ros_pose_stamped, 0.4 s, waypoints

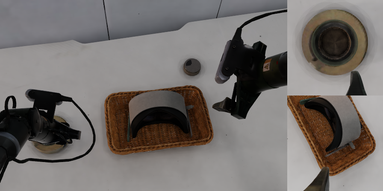R 313 -185 311, 37 33 -87, 83 -54 14, 100. L 358 226 124, 25 -9 -96, -33 -95 0, 47. Camera 8 62 926, 46 -10 -89, -21 -98 0
right_pose: {position: {x: 0.3127, y: -0.1849, z: 0.3111}, orientation: {x: -0.842, y: -0.474, z: -0.251, w: 0.057}}
right_gripper: {position: 0.0996}
left_pose: {position: {x: 0.3581, y: 0.2257, z: 0.1244}, orientation: {x: 0.978, y: -0.164, z: 0.130, w: 0.023}}
left_gripper: {position: 0.0475}

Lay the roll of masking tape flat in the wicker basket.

right_pose: {position: {x: 0.3535, y: -0.1483, z: 0.2789}, orientation: {x: -0.803, y: -0.547, z: -0.222, w: 0.077}}
left_pose: {position: {x: 0.3732, y: 0.2101, z: 0.0765}, orientation: {x: 0.977, y: -0.186, z: 0.102, w: 0.021}}
left_gripper: {position: 0.0400}
